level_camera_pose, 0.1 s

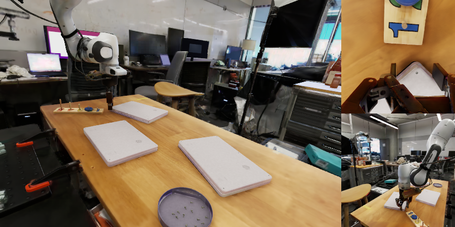R -286 307 878, 0 100 -2, -24 2 97, 52. Camera 333, 3 34 94, 100 -8 0
R429577470500600498476502597052

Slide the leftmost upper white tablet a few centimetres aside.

R428577470499600499476500597052
